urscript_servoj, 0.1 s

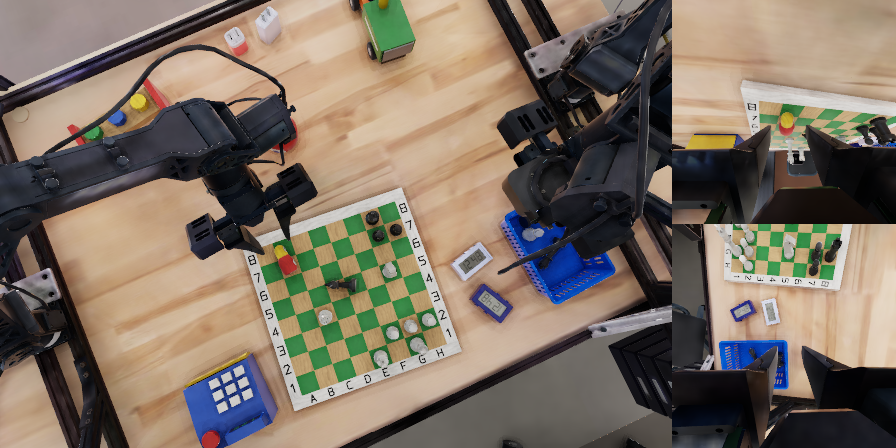R joints 32 72 60 -63 -1 31, -134 -250 151, -14 22 -97, 99 2 -13, 27. L joints 12 120 83 -58 37 -82, -31 83 54, -61 -5 -79, 8 -100 0, 40. Camera -115 16 704, 10 -5 -99, -42 -91 0
servoj([0.5537, 1.2604, 1.0463, -1.1017, -0.0159, 0.5453]) # right
rq_move(170) # right
servoj([0.2038, 2.1001, 1.4452, -1.0117, 0.6450, -1.4271]) # left
rq_move(129) # left

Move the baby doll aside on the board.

servoj([0.1864, 2.1149, 1.4240, -0.9673, 0.6541, -1.4483]) # left
rq_move(128) # left
